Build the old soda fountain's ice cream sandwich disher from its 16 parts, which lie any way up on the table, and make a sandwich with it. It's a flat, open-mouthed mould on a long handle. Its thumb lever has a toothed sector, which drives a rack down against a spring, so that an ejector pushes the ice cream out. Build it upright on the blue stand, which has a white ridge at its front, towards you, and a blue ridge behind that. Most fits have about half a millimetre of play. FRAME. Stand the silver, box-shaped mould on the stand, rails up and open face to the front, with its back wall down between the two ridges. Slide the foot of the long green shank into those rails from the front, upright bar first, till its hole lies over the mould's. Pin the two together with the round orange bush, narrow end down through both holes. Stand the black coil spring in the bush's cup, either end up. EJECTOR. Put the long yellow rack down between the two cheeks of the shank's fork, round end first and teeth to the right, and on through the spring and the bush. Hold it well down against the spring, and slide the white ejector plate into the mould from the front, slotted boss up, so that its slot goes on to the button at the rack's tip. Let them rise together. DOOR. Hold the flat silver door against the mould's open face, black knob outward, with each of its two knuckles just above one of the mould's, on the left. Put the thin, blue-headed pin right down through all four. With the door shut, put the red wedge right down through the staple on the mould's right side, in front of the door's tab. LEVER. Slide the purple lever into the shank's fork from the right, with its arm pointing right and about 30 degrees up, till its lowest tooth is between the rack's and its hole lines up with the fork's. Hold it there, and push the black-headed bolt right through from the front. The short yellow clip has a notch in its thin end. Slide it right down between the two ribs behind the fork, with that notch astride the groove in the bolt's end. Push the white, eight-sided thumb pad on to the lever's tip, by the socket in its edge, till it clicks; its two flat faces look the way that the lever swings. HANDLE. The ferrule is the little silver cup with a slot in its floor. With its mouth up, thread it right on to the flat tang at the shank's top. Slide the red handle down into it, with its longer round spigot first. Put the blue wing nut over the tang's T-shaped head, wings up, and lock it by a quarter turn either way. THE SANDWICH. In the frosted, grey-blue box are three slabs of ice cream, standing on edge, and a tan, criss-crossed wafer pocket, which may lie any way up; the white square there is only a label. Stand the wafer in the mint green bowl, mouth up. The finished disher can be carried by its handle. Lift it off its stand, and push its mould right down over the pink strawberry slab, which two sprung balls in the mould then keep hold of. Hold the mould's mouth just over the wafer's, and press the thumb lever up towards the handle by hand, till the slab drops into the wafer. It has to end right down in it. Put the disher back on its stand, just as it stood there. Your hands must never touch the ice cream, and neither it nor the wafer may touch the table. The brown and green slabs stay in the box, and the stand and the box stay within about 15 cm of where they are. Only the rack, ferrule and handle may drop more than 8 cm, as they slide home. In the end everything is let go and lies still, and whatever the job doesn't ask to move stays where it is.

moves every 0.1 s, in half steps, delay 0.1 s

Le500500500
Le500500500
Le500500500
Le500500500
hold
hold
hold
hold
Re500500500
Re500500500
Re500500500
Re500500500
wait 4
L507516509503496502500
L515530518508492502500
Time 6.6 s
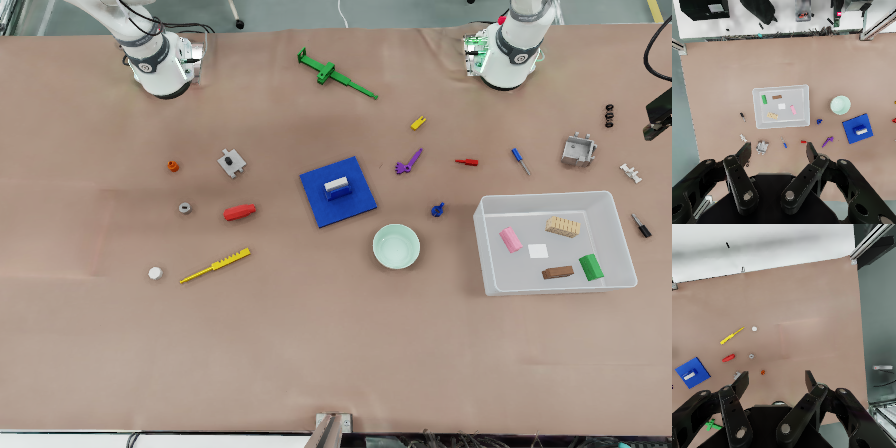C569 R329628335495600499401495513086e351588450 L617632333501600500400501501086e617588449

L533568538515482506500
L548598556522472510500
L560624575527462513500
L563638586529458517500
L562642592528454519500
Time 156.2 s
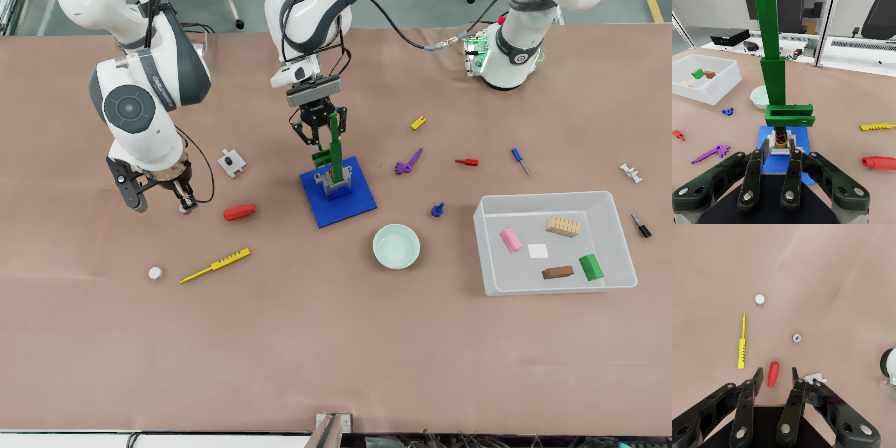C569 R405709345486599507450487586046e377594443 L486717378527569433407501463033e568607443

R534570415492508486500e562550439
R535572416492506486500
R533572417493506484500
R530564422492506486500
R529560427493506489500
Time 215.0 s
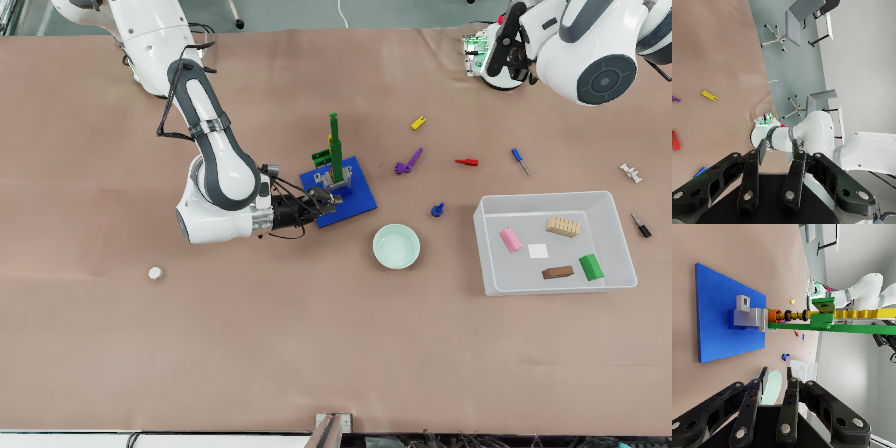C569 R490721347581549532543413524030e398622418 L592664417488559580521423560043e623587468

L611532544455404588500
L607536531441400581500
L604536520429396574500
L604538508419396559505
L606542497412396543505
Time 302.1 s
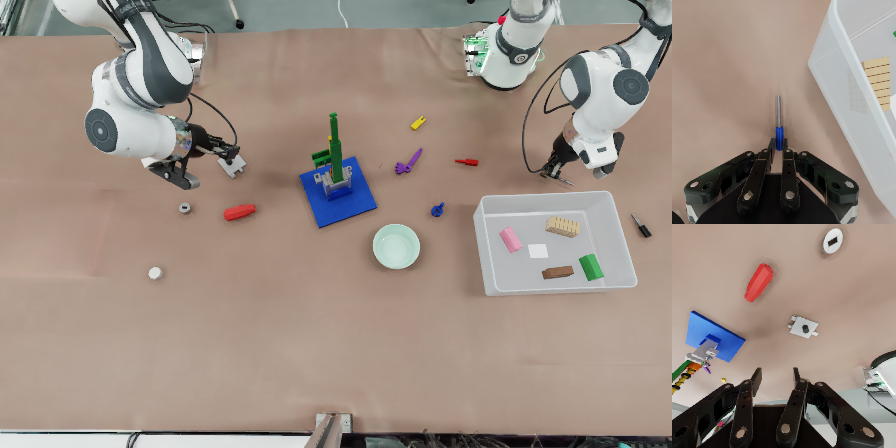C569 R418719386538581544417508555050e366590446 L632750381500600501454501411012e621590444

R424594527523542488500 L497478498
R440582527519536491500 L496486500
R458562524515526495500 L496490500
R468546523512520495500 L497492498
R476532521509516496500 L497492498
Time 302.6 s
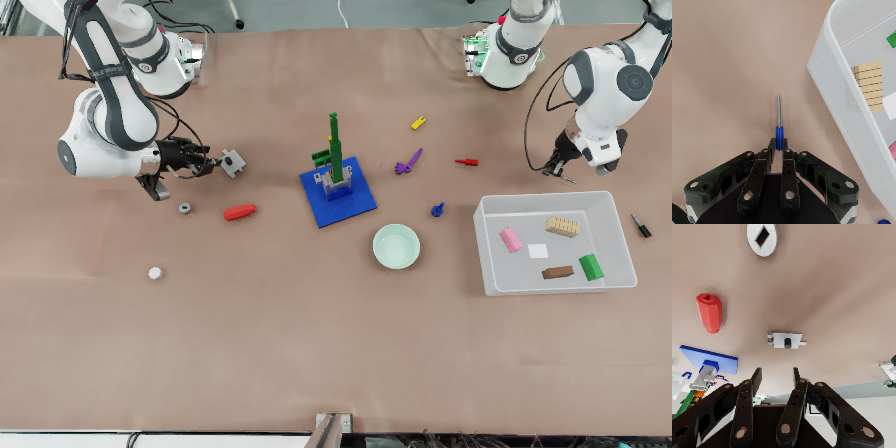C569 R407733388553573543432507573050e369593438 L632749382500600501454501411012e621589446

R481522521508512495500 L497492498
R482516522506510497500 L497494498
R485512521504508498500 L497494498
R488510521504506498500 L497494498
R489506519503506499500 L497494498
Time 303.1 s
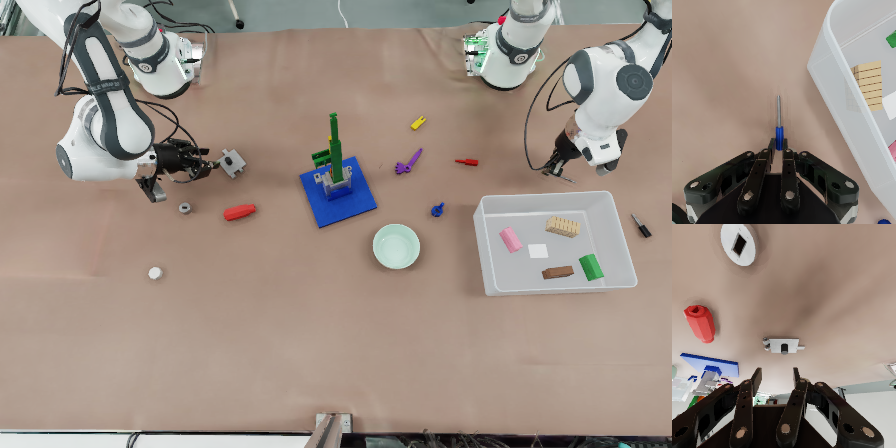C569 R406736388556571542435507575050e370594436 L632749382500600501454501411012e621589447

R489506519e483496502 L498494496
R489506519 L498494496
R489506519 L497496498
R491506520 L497496498
R491506520
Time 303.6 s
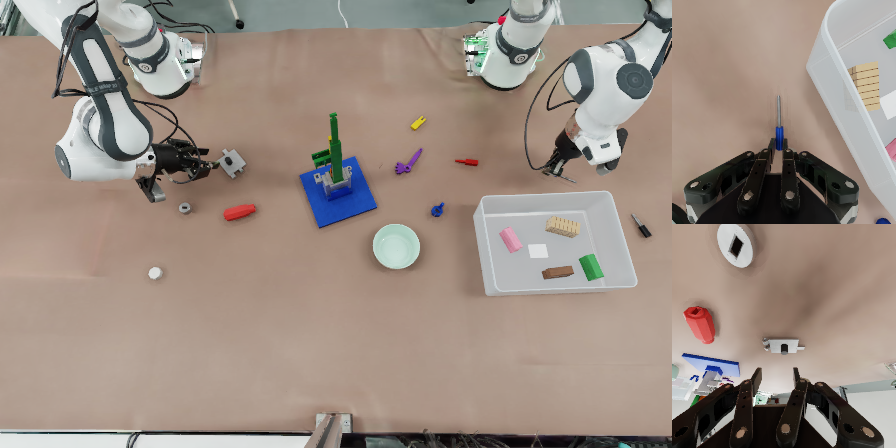C569 R405736388557570542436507576050e370595435 L631748381500600500454500411012e621589447

R493504517
R495502513
R496502511
R496502511
R496502511
R496502511
R496502511
R494500510
R496498507
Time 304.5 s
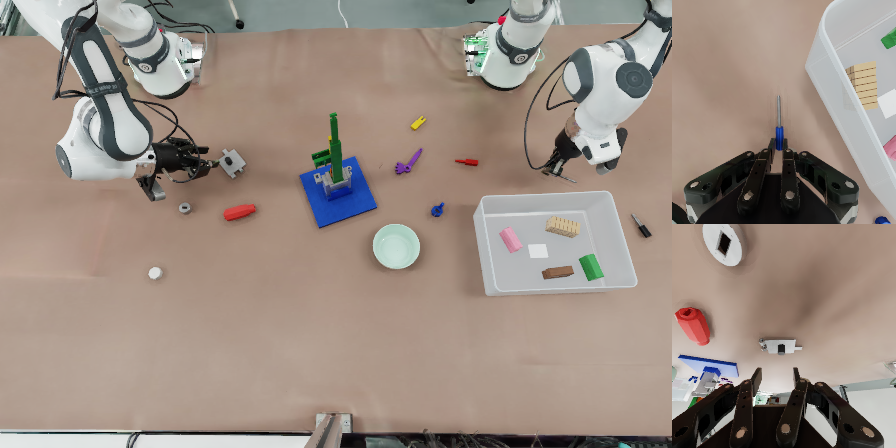C569 R404737390557570542436506577050e369595435 L631748381500600500454500411012e621588448

R498496503
R499494502
R502494501
R502494501
R502494501
R500494500
R499494502
R499494502
R499496502
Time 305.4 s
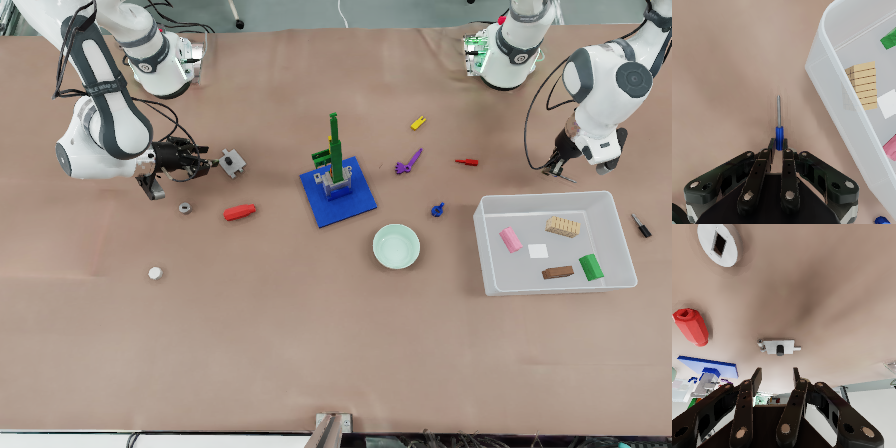C569 R404737390557570542436506577050e369594435 L631747381500600500454500411012e621588448

hold
hold
hold
hold
R504506505500500500484
R508512507500500500484
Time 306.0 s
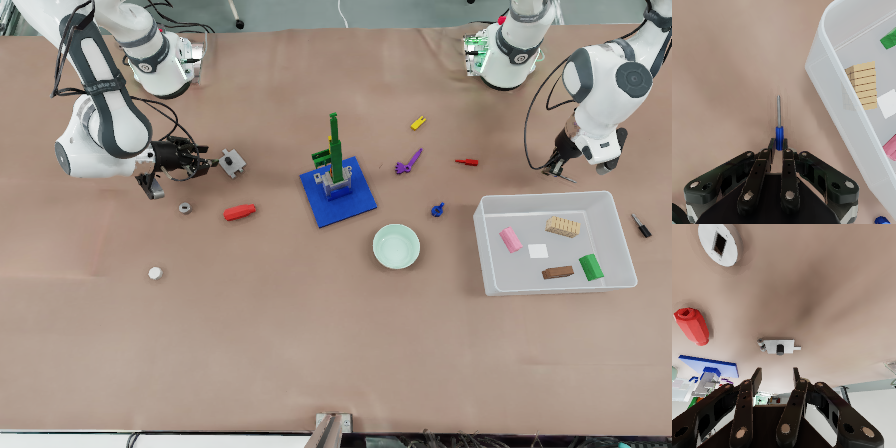C569 R404737390557571542437506577050e369594436 L631748381500600500454500411012e621588448

R516528512500500500485
R526542515
R528554519500502500500
R528566519
R521568515
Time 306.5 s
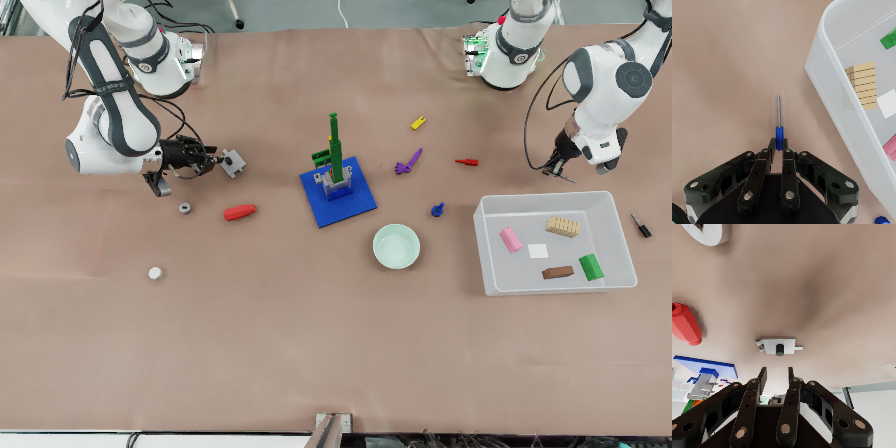C569 R409741394559570540438507578034e370595435 L631748381500600500454500411012e621588448

R517566510
R511556504
R510548499
R509538493
R508530491
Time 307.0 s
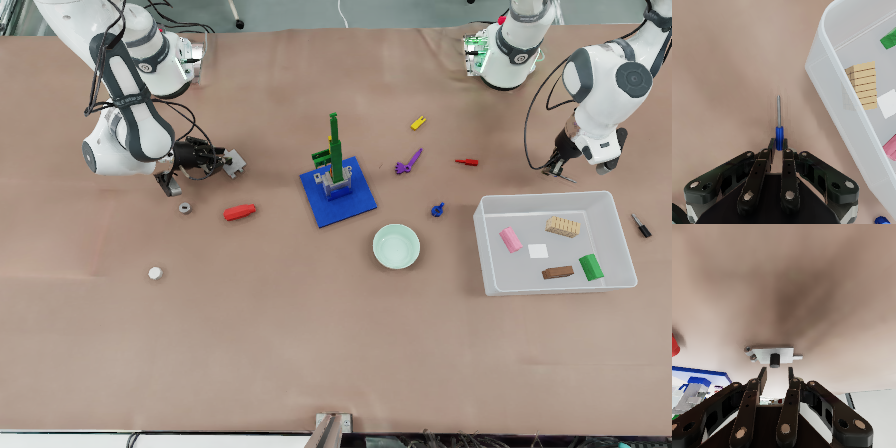C569 R410748397558570541438506578034e374598431 L631748381500600500454500411012e621588448

R506526490
R504522489
R504520489
R504520489
R504520489
R504520489
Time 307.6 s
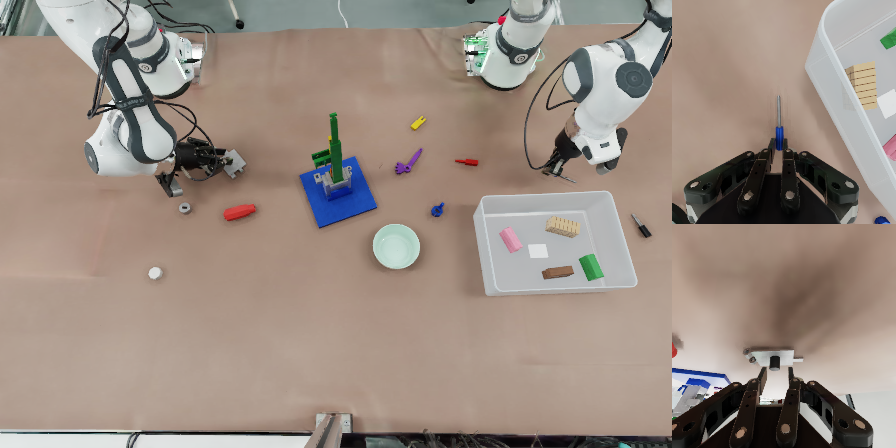C569 R411749396558570541438506578034e376599430 L631748381500600500454500411012e621588448

R505520491
R503516495
R501510498
hold
hold
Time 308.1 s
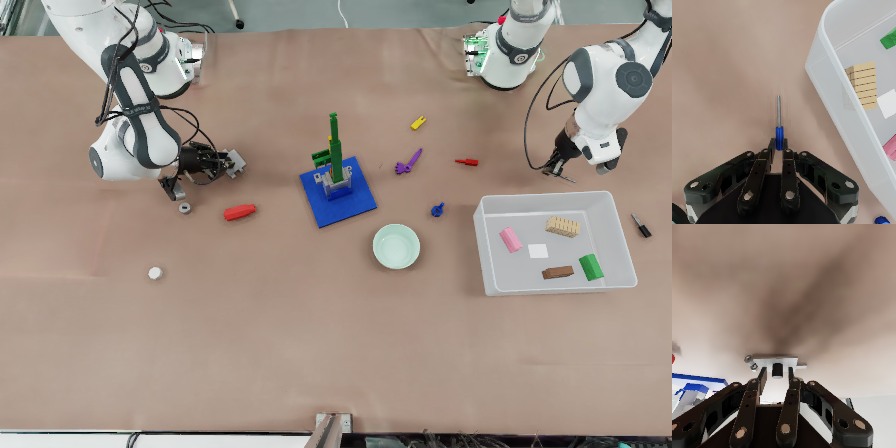C569 R411752395557571541437506577034e378601428 L631748381500600500454500411012e621588448

R500494500
R500494500
R500494500
R499494502
R499494502
R501494503
R501494503
R502494504
R502496504
R502498504
R502500504
R502502504
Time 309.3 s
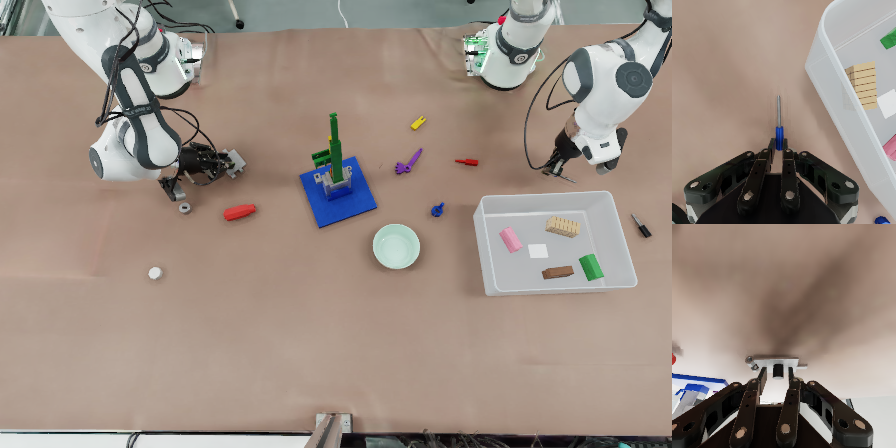C569 R411752395557571541437506578034e378601428 L631748381500600500454500411012e621588448

R502504504
R501504505
R500504504502500501466
R500504504502500501466
R500504504502500501467
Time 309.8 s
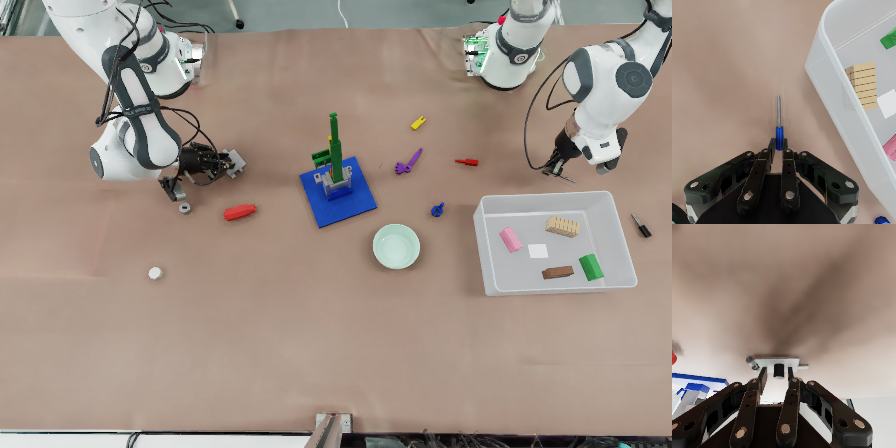C569 R412752395558571541437506578017e378601428 L631748381500600500454500411012e621588448

R500504504502500501483
R500506504502500501483
R499506506502500501483
R500506504
R500504504
R500504504
R500504504
R500504504
R498504503
R498504503
R498504503
R498504503
R498504503
R498504503
R498504503
R498504503
R498504503
R498504503
R498504503
R498504503
R498500503 L497500501
R498494503 L495500501
R503478502 L486496501502498504490
R508460502 L477494503503496506490
R532444500 L467492504506496510490
R557428498 L459488503506496513490
R594418495 L452482502507496516490
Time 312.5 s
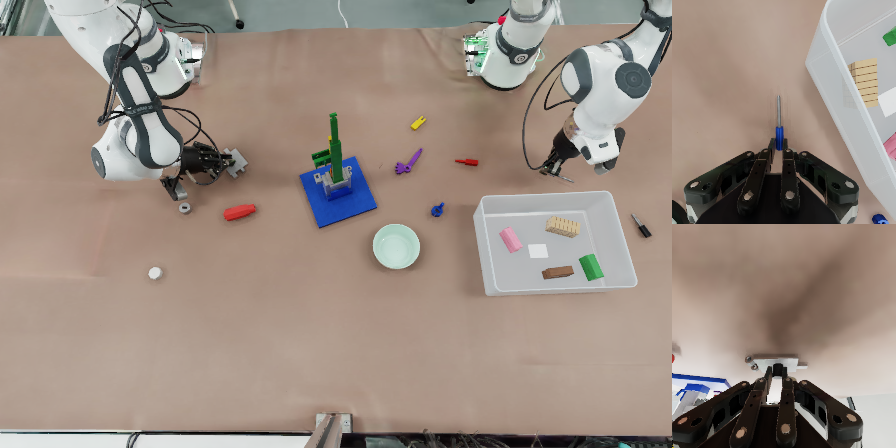C569 R414750396557571542438504578017e379600430 L629748382497600501456500410012e620588448

R622416490 L447478499507496516490
R631424491486494501490 L442472496508496518490
R627438489476490505490 L438468496507496520490
R604450489463484508490 L430462496507496523490
R584456487453478509490 L426460496506494525490
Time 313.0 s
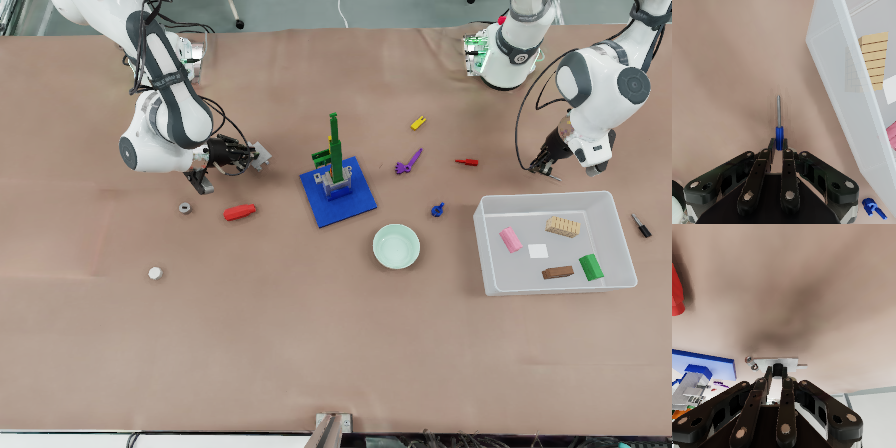C569 R435743396552575540432507573017e381597438 L620747383489599506458501409012e619588448

R566458486447476511490 L418458498508494526490
R554458488445472511490 L413456498509494528490
R542458492445470511490 L406454498510492531490
R538458495446470512490 L399452498510492534490
R538458495447472511490 L392450499510492534490
